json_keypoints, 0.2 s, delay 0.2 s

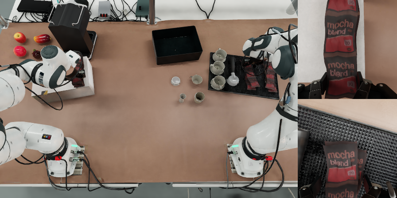R 540 -647 37, -1 0 -100, 13 -99 -1, 81. L 377 452 182, 19 4 -98, 19 -98 0, 57. Camera -191 18 1187, 40 1 -92, 0 -100 -1
{"right": {"points": [541.6, -647.8, 156.9, 533.7, -597.3, 37.2, 546.4, -697.3, 36.6]}, "left": {"points": [354.0, 447.3, 299.7, 383.8, 414.1, 181.8, 369.4, 489.9, 182.0]}}

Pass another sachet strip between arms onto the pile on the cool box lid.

{"right": {"points": [545.0, -648.1, 155.6, 537.9, -599.9, 35.7, 550.8, -696.0, 35.5]}, "left": {"points": [354.5, 451.6, 297.4, 382.3, 435.6, 179.7, 374.8, 478.5, 180.1]}}
